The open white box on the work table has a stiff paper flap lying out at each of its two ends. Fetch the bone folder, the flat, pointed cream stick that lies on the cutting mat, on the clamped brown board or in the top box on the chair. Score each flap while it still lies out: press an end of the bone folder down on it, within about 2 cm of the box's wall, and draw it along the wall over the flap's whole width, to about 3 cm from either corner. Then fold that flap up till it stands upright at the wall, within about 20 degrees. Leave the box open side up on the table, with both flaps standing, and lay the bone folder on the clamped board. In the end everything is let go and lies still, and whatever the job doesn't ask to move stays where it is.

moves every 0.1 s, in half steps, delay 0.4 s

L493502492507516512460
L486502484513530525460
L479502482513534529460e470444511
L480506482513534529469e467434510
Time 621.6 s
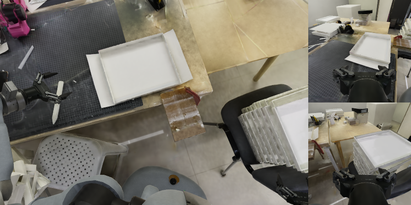C574 R631751255512561578599499486102e569708124 L415748345562557553563503423102e395701220

L479508482513534529481
L480510480513534529491
L481506483515534529500e481450505
L483506483515536529500e480442503
L482508481514536531500
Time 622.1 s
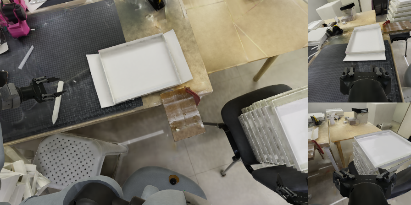C574 R631751255512561578599499486102e569708124 L412749341562565543536525410048e390692222

L483508483515534529500
L486506486515536529500
L486508484515536529500e493470494
L488506485515534529500e494470489
L487510481513534529500
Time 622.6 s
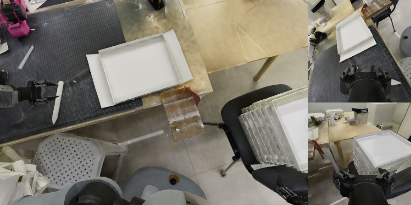C574 R631751255512561578599499486102e569708124 L407751336555577533496542409042e387683223

L490508484514536527500
L488510485516536526500
L487510483517536528500e479280525
L488522473513544536500e494330524
L497524469513548536500e502414506
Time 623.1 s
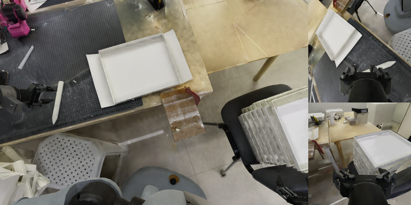C574 R631751255512561578599499486102e569708124 L403754332542586528456547423042e386676221

L499518475510540528500
L494514483514536527500
L495516487514536527500
L500516489514534527500
L498516490516534526500e507530461
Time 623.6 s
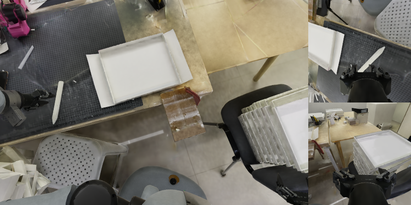C574 R631751255512561578599499486102e569708124 L398757329527592530422539451042e384650221

L500520489515534524500e508528463
L502520493513534525500
L504522494512530521500
L503528490509524518500
L501524491505516513500e505522483
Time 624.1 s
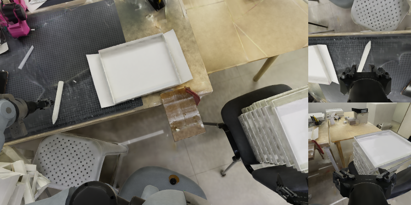C574 R631751255512561578599499486102e569708124 L395762325512593536403518485042e386653213

L504516494503510508500e506532481
L504504501
hold
hold
hold
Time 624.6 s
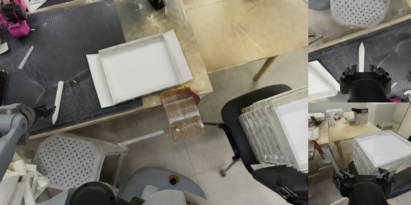C574 R631751255512561578599499486102e569708124 L394768324504591542400501508042e387655210

L504536516
L507572530
L504560516
L494532502
L494518500
L498516501e500516500
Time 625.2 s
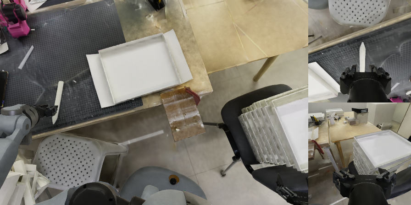C574 R631751255512561578599499486102e569708124 L396773326504590543400500509042e386658211

L498510501e501514497
L497504499
hold
hold
hold
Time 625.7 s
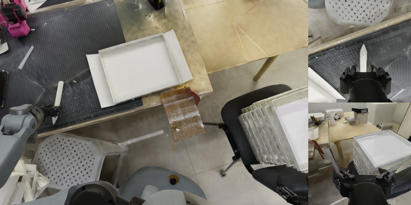C574 R631751255512561578599499486102e569708124 L396780327504590543400500509042e385662216

hold
L500504500
L500506500
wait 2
L499504498
L499504498
L499504496
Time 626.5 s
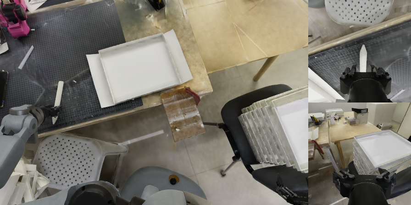C574 R631751255512561578599499486102e569708124 L396781327504590543400500509042e385663216

L499504496
L499504496
L499504496
L499504496
L499504496
L499504496
L499504496
L499504496
L499502496
L499502496
L499502496500500500460
L499502496500500500460
L499502496498500501471
L499502496498500501478
L499502496500500500478
L499502496500500500478
L499486498
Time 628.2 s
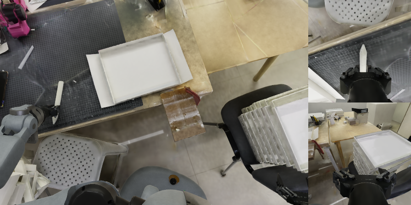C574 R631751255512561578599499486102e569708124 L396781328504590543400500509023e385663216

L499472498
L525432521502494499490
L550400539502490499490
L585406565506482498490
L602428576506472498490e486512571
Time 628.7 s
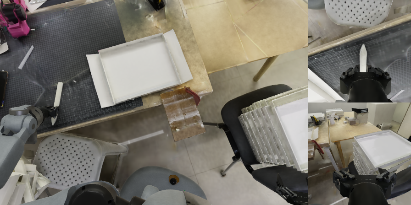C574 R631751255512561578599499486102e569708124 L395780326504591542400500509023e385663216

L618448583506472498490e479496618
L612460578504472501490
L613472576503470501490
L614476578503468501490
L611480577504468499490
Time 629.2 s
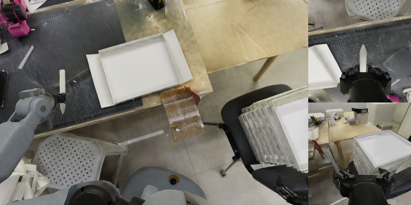C574 R631751255512561578599499486102e569708124 L410762337495591541401500488023e384665224

L603484577504468499490
L604488579503468501490
L602490580503466501490
L602494580503466501490
L598496581503464501490
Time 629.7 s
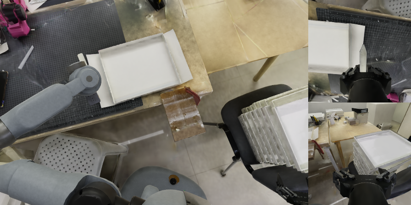C574 R631751255512561578599499486102e569708124 L438758355483591538409500458023e389661267

L600498583504464501490
L600502581504464501490e649484593
L599506579502462499490e658488576
L596502588504462501490
L595512585504462501490
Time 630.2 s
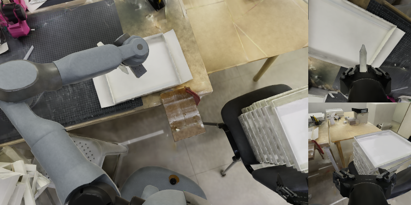C574 R631751255512561578599499486102e569708124 L465757374471591530427499432023e419653306

L595522580504462501490
L576532568504470499490e659540510
L554542555504480499490e637544495
L522528547505488502490
L519520529504490501490
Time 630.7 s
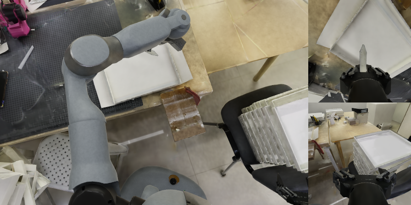C574 R631751255512561578599499486102e569708124 L492762392462590520452499412023e458656323

L509504518504494499490
L507500506
L503498503
L505498502
L505498502
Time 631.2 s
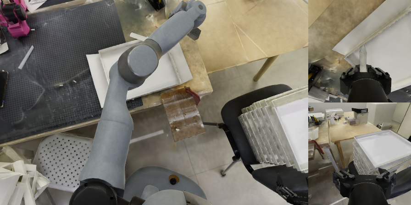C574 R631751255512561578599499486102e569708124 L503770401460590516463500407023e486667322

L505498502
L503498501
hold
Le508496499
L503498501e510496498
L501494504
hold
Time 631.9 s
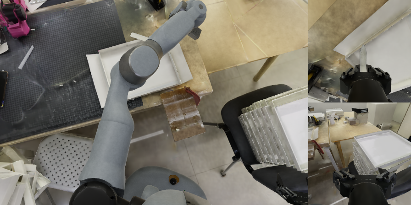C574 R631751255512561578599499486102e569708124 L504770401460590516464500407023e486668322

hold
hold
hold
hold
hold
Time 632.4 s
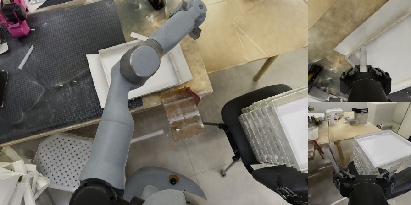C574 R631751255512561578599499486102e569708124 L504770402460590516464501407023e487667322

L504510505500496500490
L508520510500494500490
L501522502
L494512500
L494504500500498500522
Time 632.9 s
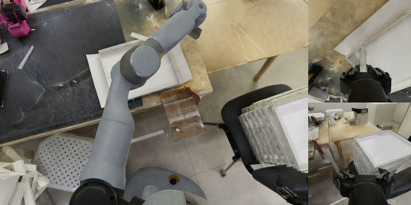C574 R631751255512561578599499486102e569708124 L504770402460590516464501407023e488667322

L499506496498500501522
L498506494498500501518e508502497
L498506494498498501506
L496500501
hold
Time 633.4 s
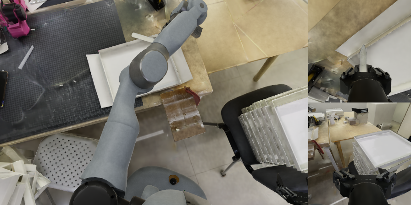C574 R631751255512561578599499486102e569708124 L505772404460590516466501406032e493672320

L501506496
L501504496
L499490498
L500478500
L501474504521506482500
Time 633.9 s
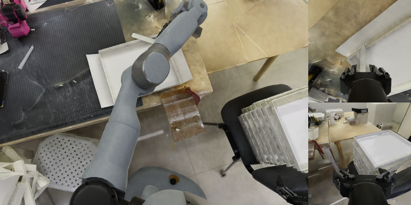C574 R631751255512561578599499486102e569708124 L505773403459590515467501406044e493672320

L504484499538512465500
L511488477546518456500e274408512
L532492459548524451500e319406488
L532492454549524452500e370408477
L513494459549520454500e374458469
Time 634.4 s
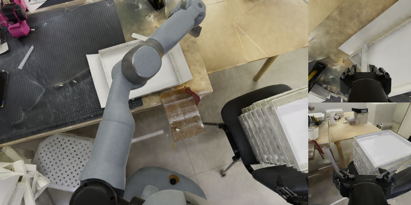C574 R631751255512561578599499486102e569708124 L503770406465591523467511406044e484665322

L501500461549518454500e365512464
L500508460547518455500e377546462
L508516459537516461500e419552470
L504518469530512470500
L502508489520506480500
